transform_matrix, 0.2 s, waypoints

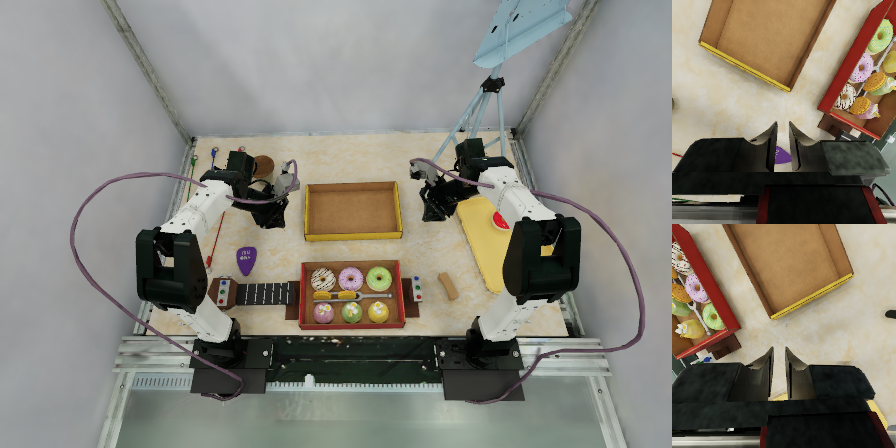R 342 -202 124, 18 61 -77, 88 -45 -15, 16. L 327 192 117, 17 -60 -78, -87 -47 17, 17. Camera -162 0 960, 50 4 -87, 1 -100 -4
right matrix: 0.437 0.882 0.176 0.342 0.656 -0.446 0.609 -0.202 0.616 -0.151 -0.773 0.124; gripper: 0.016
left matrix: 0.465 -0.869 0.170 0.327 -0.654 -0.466 -0.596 0.192 0.597 0.166 -0.785 0.117; gripper: 0.017

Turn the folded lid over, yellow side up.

right matrix: 0.168 0.983 0.076 0.370 0.625 -0.166 0.763 -0.195 0.763 -0.080 -0.642 0.130
left matrix: 0.192 -0.976 0.106 0.363 -0.621 -0.204 -0.757 0.186 0.760 0.079 -0.645 0.132; gripper: 0.016
